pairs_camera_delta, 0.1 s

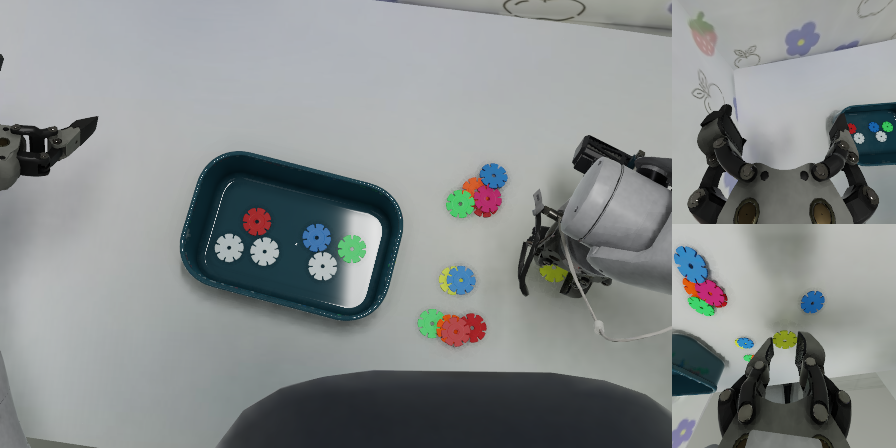R 256 47 970, -1 20 98, 89 45 -9, 30. L -304 -126 842, 25 -65 71, 95 31 -4, 121. Camera 1020, 0 -19 -98

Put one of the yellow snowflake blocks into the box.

R: position x=-39 y=-15 z=-24 rotation rx=+1.1 ry=-1.8 rz=-1.2 grip=-11
